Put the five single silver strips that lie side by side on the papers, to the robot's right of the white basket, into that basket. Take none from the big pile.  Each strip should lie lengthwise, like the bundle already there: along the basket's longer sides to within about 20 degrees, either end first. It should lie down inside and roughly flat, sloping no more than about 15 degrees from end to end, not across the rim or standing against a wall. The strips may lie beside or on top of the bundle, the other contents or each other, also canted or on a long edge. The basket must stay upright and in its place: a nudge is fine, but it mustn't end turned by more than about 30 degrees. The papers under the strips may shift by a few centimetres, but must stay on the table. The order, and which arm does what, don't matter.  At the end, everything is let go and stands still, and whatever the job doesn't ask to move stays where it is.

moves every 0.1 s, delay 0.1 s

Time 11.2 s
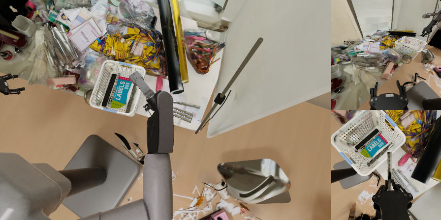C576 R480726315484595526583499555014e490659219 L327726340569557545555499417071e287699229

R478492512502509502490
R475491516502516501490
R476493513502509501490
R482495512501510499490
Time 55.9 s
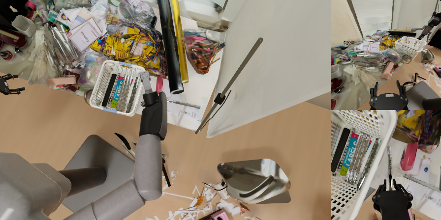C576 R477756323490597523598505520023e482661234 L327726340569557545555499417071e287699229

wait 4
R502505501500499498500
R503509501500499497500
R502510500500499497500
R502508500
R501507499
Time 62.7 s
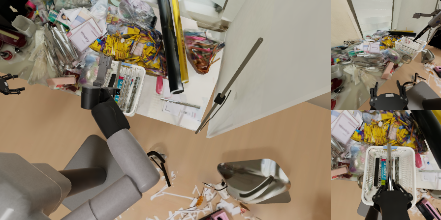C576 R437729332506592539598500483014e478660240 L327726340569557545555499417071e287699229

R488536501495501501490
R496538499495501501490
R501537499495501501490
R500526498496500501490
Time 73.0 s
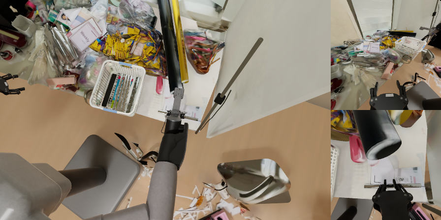C576 R511760312509590543598500479023e491664213 L327726340569557545555499417071e287699229

R499493497
R500493500498493500500
R500496500497485500500
R503498499496483499500
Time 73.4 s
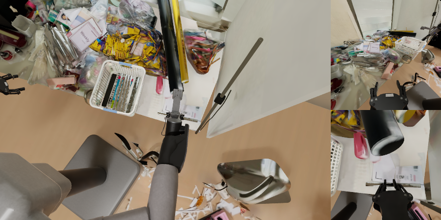C576 R510758310505591542599501487023e492663212 L327726340569557545555499417071e287699229

R503498498495483499500
R503497500496483499500
R504498500496483498500e496498514
R504499499496483498500e495499515
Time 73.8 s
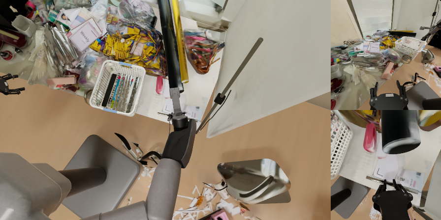C576 R510758309495593536599500513023e490659218 L327726340569557545555499417071e287699229

R501499500496483499500
R503499499495483498500
R503498500496483497500
R503498499496482497500
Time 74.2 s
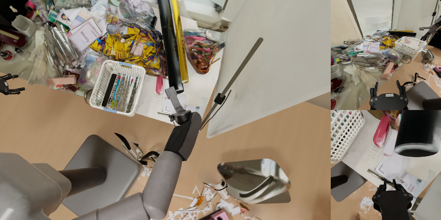C576 R510758309488595528592500539023e488659224 L327726340569557545555499417071e287699229

R502499499496482497500
R503499499497483496500
R502499499497483496500
R503499498496483496500
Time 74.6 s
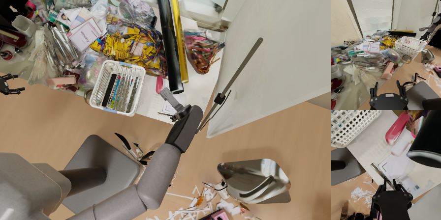C576 R510757308486597520579499562023e484659231 L327726340569557545555499417071e287699229

R502499499496483496500
R502500499497483496500
R502501498497483496500
R502501497497483496500
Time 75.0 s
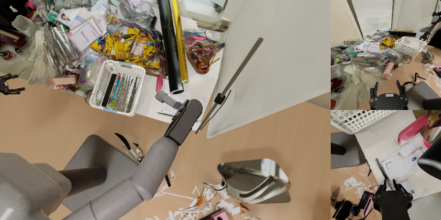C576 R511757308487598513560498580023e480660237 L327726340569557545555499417071e287699229

R501501498498482496500
R501500498498482496500
R502500498498483495500
R502501498498483495500
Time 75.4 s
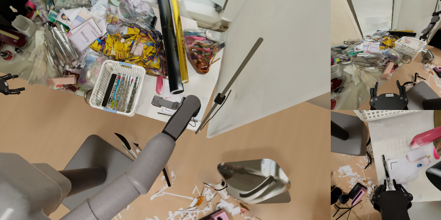C576 R511757307489599507536497593023e477661240 L327726340569557545555499417071e287699229

R501500499499482495500
R501499500499490497500
hold
hold
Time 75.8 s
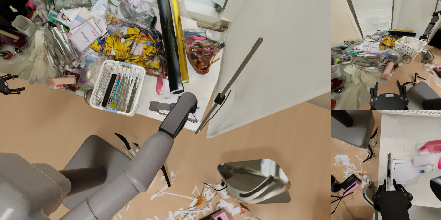C576 R512757306493600504518497598023e477661242 L327726340569557545555499417071e287699229

hold
hold
R501506500499502496500
R503511501499504493500
R500510500499502496500
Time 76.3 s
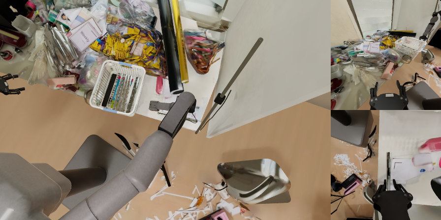C576 R512758306496600503520497598023e476660242 L327726340569557545555499417071e287699229

R500507500
R499507499
R498507497
R499504498500499500477
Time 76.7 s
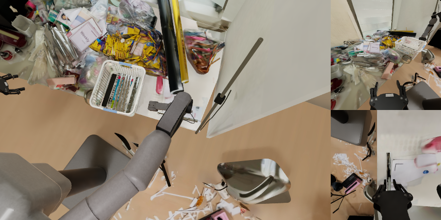C576 R512761307500600503522497598023e476661242 L327726340569557545555499417071e287699229

R500502498500499500477
R500501498499500500487
R501501498499500500487
R500501499500500500487e502503497
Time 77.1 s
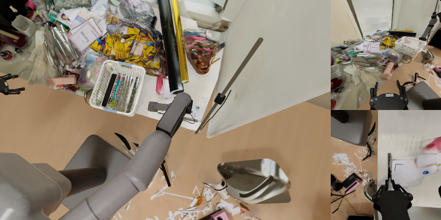C576 R512762306499600503521497598014e476661242 L327726340569557545555499417071e287699229

R501495500e504499495
R500490501
R502481502
R502476502
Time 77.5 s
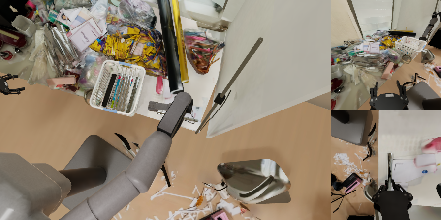C576 R512760306499600502521498598014e477661241 L327726340569557545555499417071e287699229

R502483502
R501493502
hold
hold
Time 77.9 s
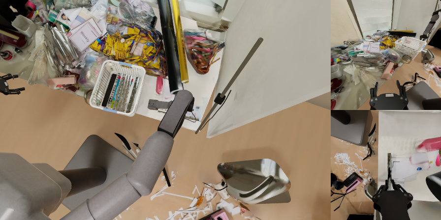C576 R513754307499600503521498598014e479657240 L327726340569557545555499417071e287699229

hold
R490486504501507503490
R481472508502514507490
R478463513503515508490
R479463513503515507490
R476465513504515507490
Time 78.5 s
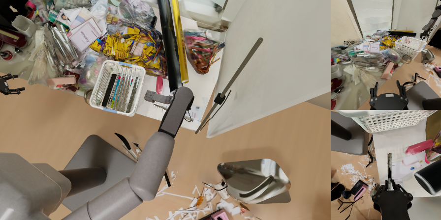C576 R505744310491599505540499592014e482651236 L327726340569557545555499417071e287699229

R476466512505516507490
R476468513505516506490
R475469513504516506490
R472472514504516505490
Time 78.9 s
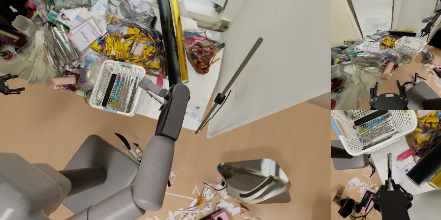C576 R494732314484598514562499579014e485644231 L327726340569557545555499417071e287699229

R472475514505516504490
R470478513505516503490
R471481513504516503490
R480488509502509502490
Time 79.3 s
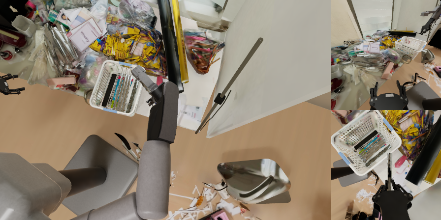C576 R483722320483596524580499560014e487640226 L327726340569557545555499417071e287699229

R480491509502509501490
R474491512502514501490
R476493508502509502490
R476497509501509501490
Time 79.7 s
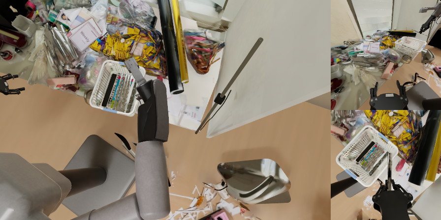C576 R475718324486595529589499546014e488642226 L327726340569557545555499417071e287699229

R472498512501514501490
R473499510501509502490
R472502509500509502490e494513512
R471502513500514500490e490507518
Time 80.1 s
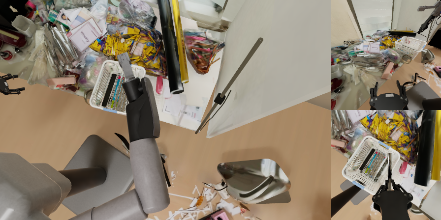C576 R466717328489594533595500532014e487648228 L327726340569557545555499417071e287699229

R473501511500509500490
R473505511499510500490
R470508512498514500490e484494524
R474508510498510500490e486485520
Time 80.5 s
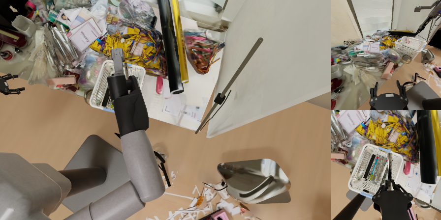C576 R454718333495594533599501511014e482651236 L327726340569557545555499417071e287699229

R484511510497509497490
R482517511496513498490
R479518509496510499490
R486525505495506500490
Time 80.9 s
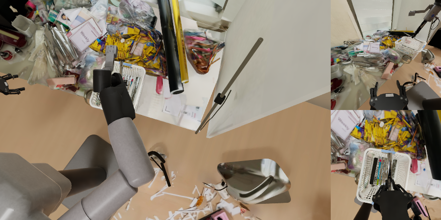C576 R445723337501596529600501494014e475649245 L327726340569557545555499417071e287699229

R492532503493506500490
R492538502492506500490
R494538502492504501490e476529515
R498538499491503501490e476531513
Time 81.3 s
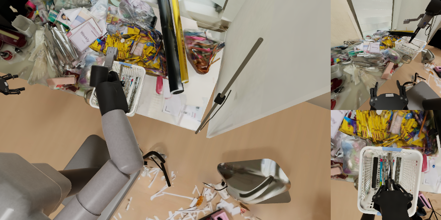C576 R441736339503598520599500487014e466654252 L327726340569557545555499417071e287699229

R498536498492503502490
R497524499495501501490
R499519499496501501490
R500518500496501501490
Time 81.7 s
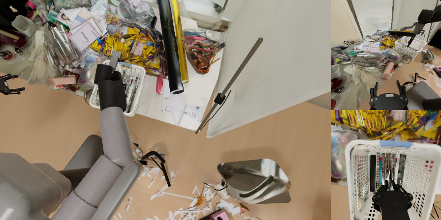C576 R440747339501599511599500484014e458663256 L327726340569557545555499417071e287699229

R501517499496501500490
R500514499497501500490
R500511499e487509504
R501509499498501500490
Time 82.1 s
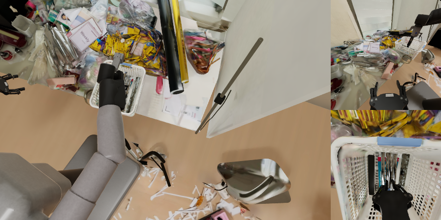C576 R440753339501600506599500483014e452665259 L327726340569557545555499417071e287699229

R499508499
R499507500498501500490
R500508499
R500507500498500500490
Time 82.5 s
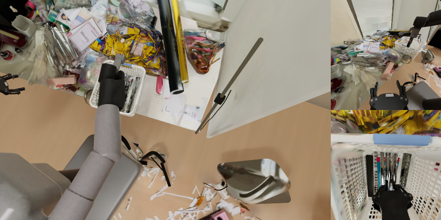C576 R440756338500600504598500482014e449667260 L327726340569557545555499417071e287699229

R501506499
R500503500499501500514
R500501500499501500510
R500500500500500500508
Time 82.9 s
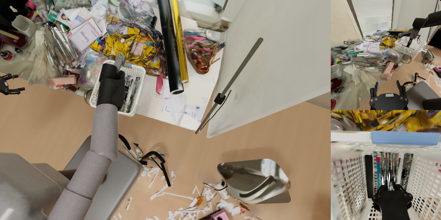C576 R440758338500600503598500482019e445668261 L327726340569557545555499417071e287699229

hold
hold
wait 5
R500479500503500499500
R500458501506500499500
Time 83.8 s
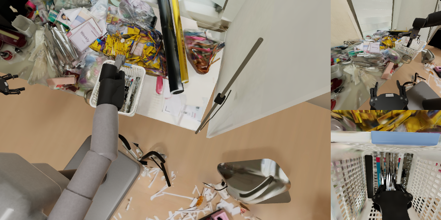C576 R440757338501600503598500481023e448668260 L327726340569557545555499417071e287699229

R502444501511500498500
R503441499514500497500
R501446494517499497500
R501452491519499496500
